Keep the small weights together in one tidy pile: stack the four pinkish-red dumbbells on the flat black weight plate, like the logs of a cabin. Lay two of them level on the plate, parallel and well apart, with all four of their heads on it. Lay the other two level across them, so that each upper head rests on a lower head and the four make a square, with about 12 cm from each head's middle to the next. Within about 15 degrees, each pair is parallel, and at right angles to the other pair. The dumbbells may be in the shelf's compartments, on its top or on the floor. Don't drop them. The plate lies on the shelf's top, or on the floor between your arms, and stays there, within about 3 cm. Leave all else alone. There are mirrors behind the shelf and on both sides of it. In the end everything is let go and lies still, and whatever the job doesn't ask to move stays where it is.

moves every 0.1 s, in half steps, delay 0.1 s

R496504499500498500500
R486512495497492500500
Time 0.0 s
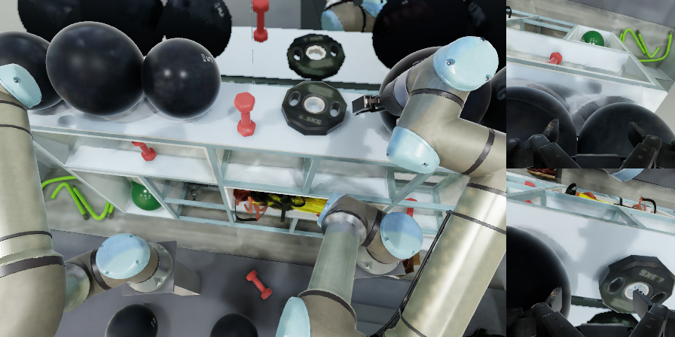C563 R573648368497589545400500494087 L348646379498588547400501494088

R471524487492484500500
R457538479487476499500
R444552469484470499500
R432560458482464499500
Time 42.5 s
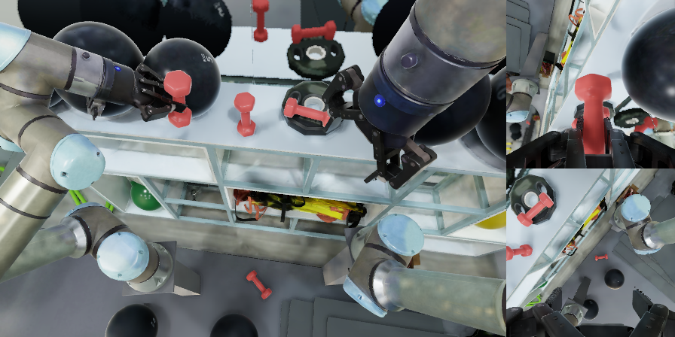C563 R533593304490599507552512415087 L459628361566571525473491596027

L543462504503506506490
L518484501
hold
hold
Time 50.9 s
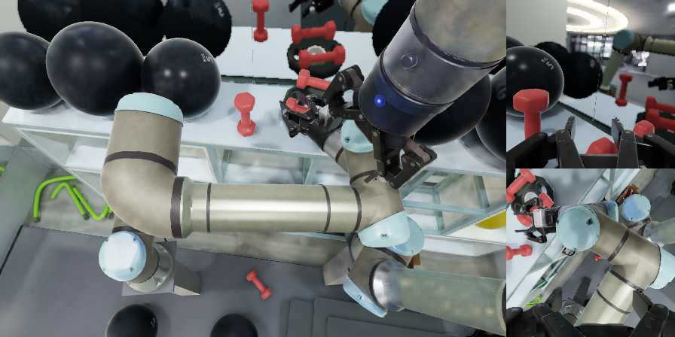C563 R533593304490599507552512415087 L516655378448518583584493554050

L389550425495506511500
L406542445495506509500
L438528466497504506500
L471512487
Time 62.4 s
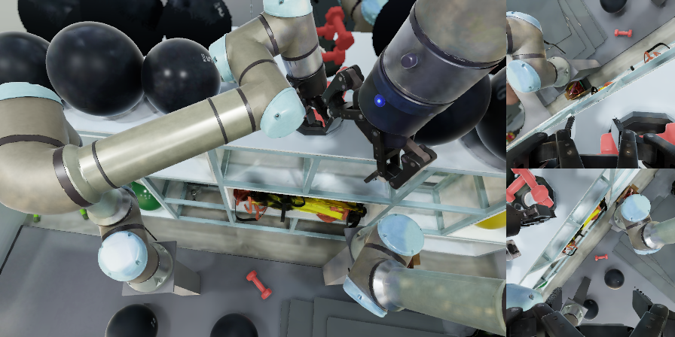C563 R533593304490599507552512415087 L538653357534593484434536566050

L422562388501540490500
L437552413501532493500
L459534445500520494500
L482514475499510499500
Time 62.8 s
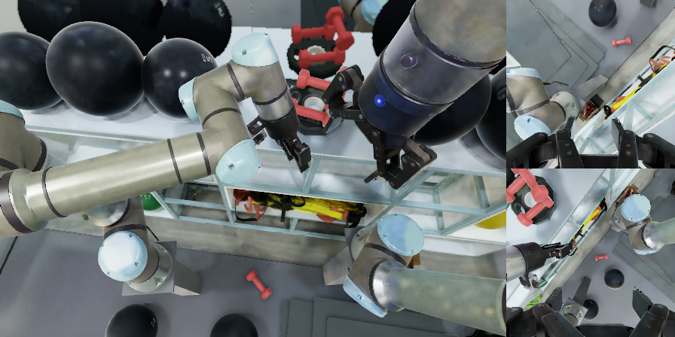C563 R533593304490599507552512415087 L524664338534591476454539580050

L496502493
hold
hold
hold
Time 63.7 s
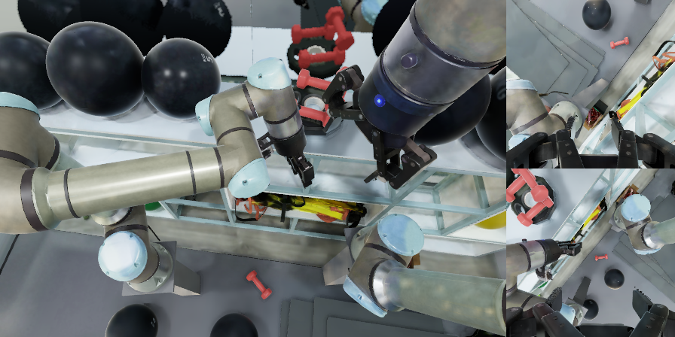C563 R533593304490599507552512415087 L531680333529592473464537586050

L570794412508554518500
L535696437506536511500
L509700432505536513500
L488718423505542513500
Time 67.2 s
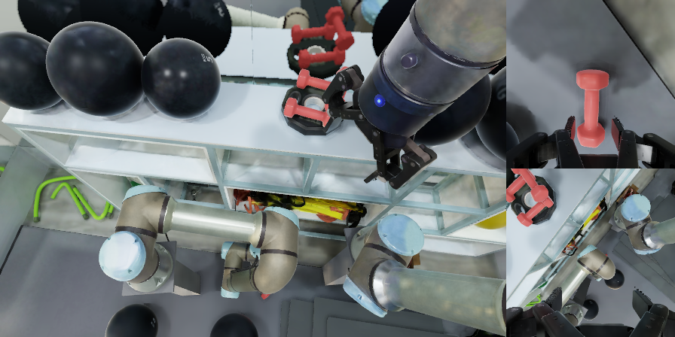C563 R533593304490599507552512415087 L498885294501596473574517565050

L493504502
hold
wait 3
L500512497
L501524493500500497500
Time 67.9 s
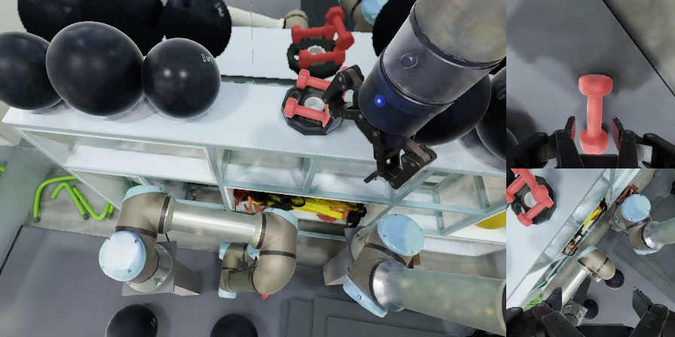C563 R533593304490599507552512415087 L497886294501596474575517564050

L503534491
L503532491
L503526494
L501526493
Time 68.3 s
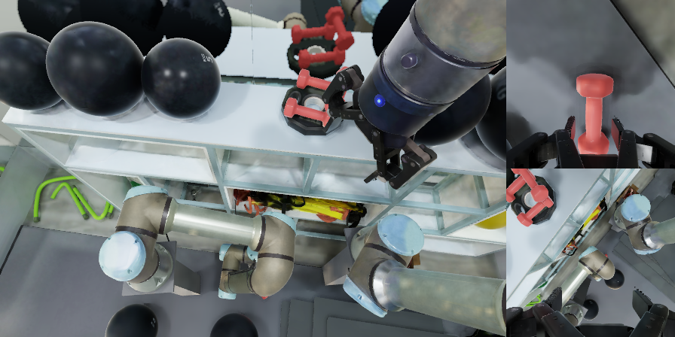C563 R533593304490599507552512415087 L497891293502596473575516564050

L501528493501500499500
L503532491
L503532491
L501526493
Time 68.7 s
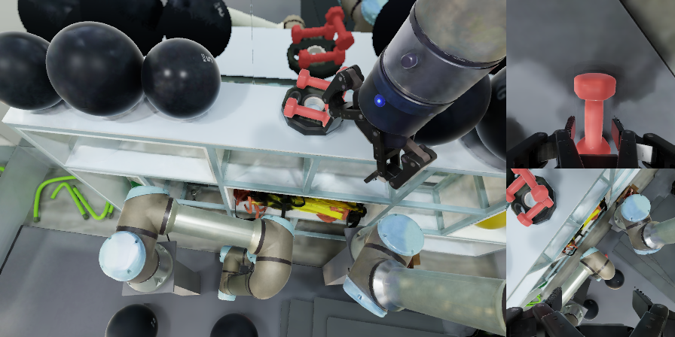C563 R533593304490599507552512415087 L498896291503596474575515564050

L500526494
L500526494
L500530494
L498518496
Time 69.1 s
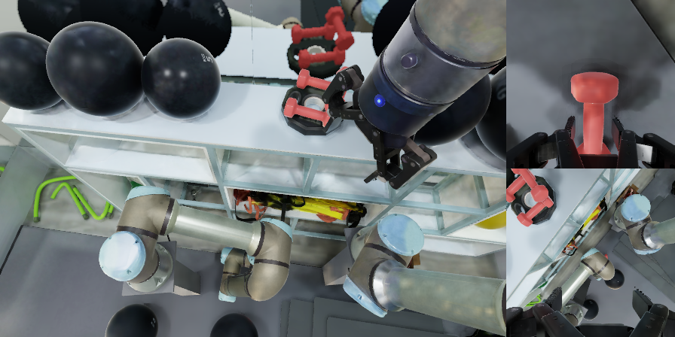C563 R533593304490599507552512415087 L498901290503596474575515564050

L498514496
L498510496
L500510497501500499490
L500502500501500499490
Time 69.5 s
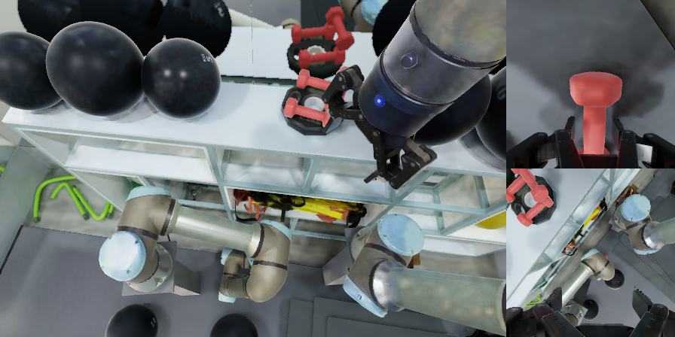C563 R533593304490599507552512415087 L498904289503596474575515564050

L500500500500500500484
L499498501500500500493
L503498500500500500460
L503496500500500497466
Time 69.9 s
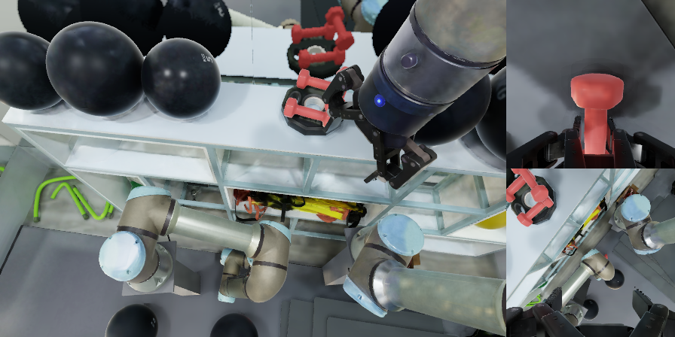C563 R533593304490599507552512415087 L498904290503597474575515564033

L503496500500500500468
L501496499500500500473
L500490500500500500473
L503480500499500499473
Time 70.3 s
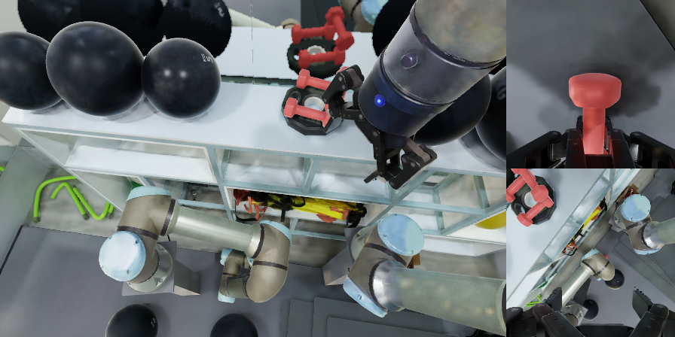C563 R533593304490599507552512415087 L498903290503597474575515564027

L504468498
L504464498
L504462498
L504464498
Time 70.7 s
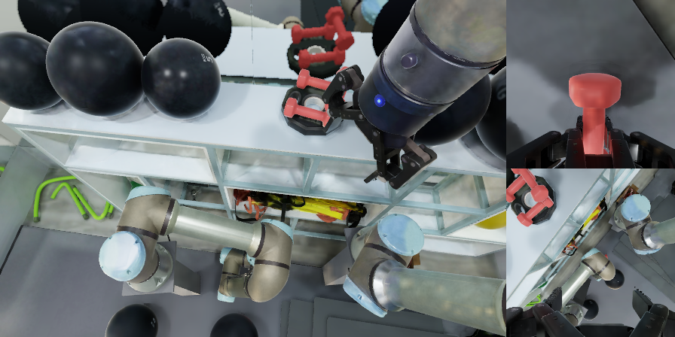C563 R533593304490599507552512415087 L497898290503596474575515564027

L504476498
L504490498
hold
hold
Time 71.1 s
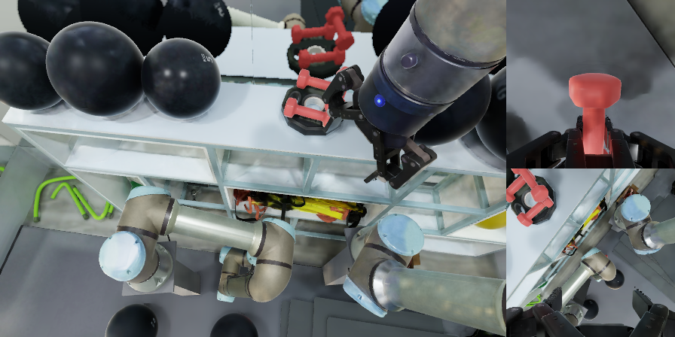C563 R533593304490599507552512415087 L498895290503596474575515564027

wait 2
L514476505501496501490
L527454509502492504490
L542424517503488508490
L544412520502486510490
L549396524502484510490
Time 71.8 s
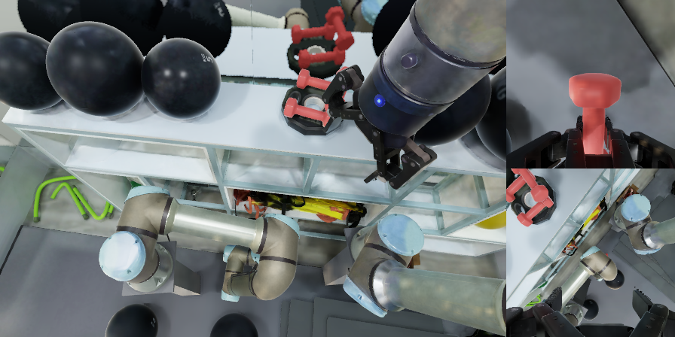C563 R533593304490599507552512415087 L503886291501597475571517568027

L549392527502482507490
L549386527502482507490
L546386527502482507490
L543384527502484507490
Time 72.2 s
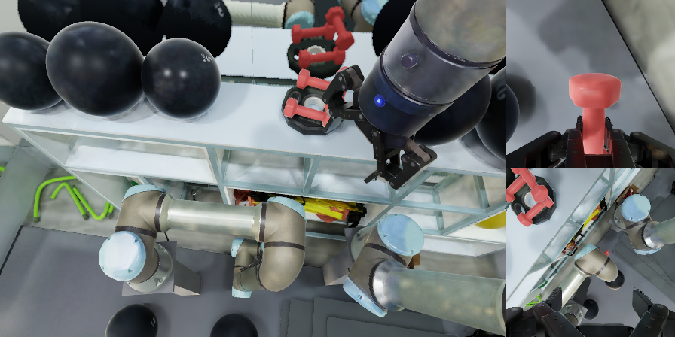C563 R533593304490599507552512415087 L511866296499597476562520576027

L540384527503484506490
L536382529503484506490
L535382527502482504490
L532382530502482504490
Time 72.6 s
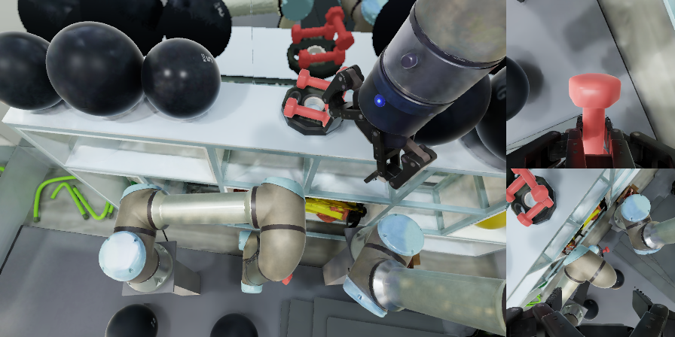C563 R533593304490599507552512415087 L519842301497597477552521583027

L531382529501482501490
L528380529501484501490
L526380528501484501490
L523380528501484501490
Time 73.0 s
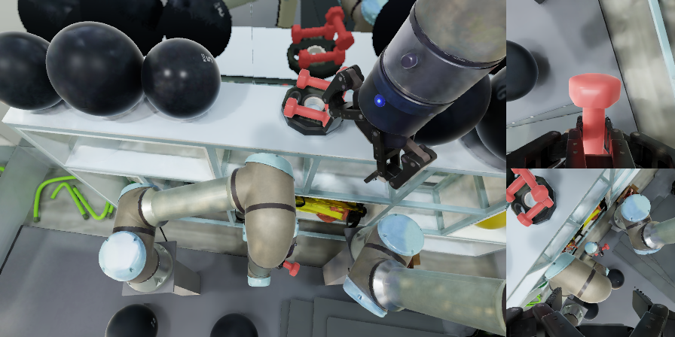C563 R533593304490599507552512415087 L524823305498597477544521587027

L521380528503482500490
L516380529501482499490
L516378529501482499490
L512378531501484499490
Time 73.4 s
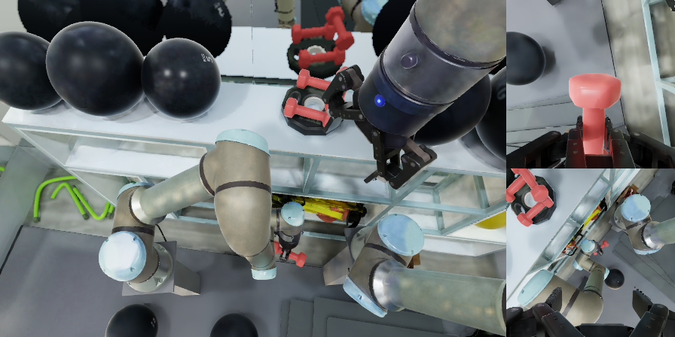C563 R533593304490599507552512415087 L528801310501598478534520592027

L511378529503484497490
L509378531504484496490
L508378529503482494490
L504378531501482496490
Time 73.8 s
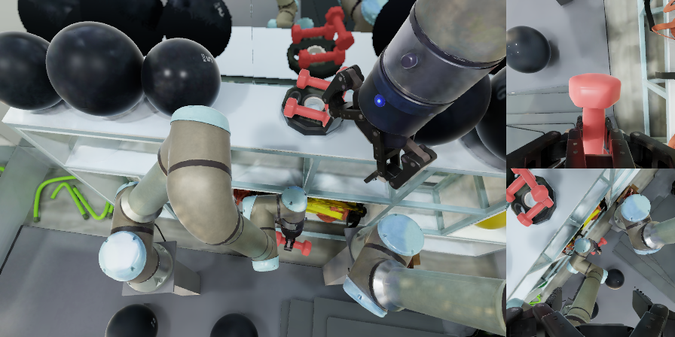C563 R533593304490599507552512415087 L530778315505598480525519595027

L501378531501482496490
L499378530503482494490
L498378528503482491490
L492378529503482491490
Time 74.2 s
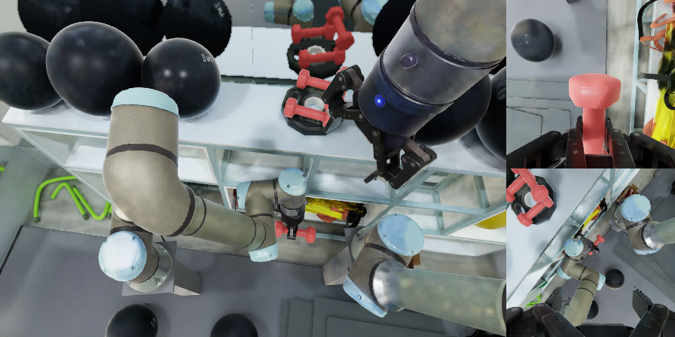C563 R533593304490599507552512415087 L530756320510598482514517597027

L491378530503484491490
L488378530503482491490
L488378530503482491490
L485378530503482491490
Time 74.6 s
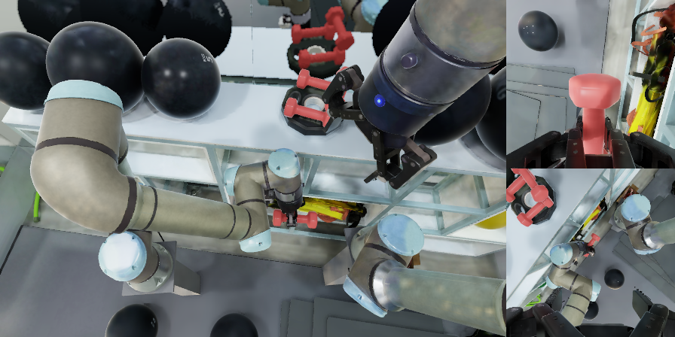C563 R533593304490599507552512415087 L528734325517597484505515599027

L482378530503484491490
L480378530503482489490
L477378530503482489490
L474380530504482487490
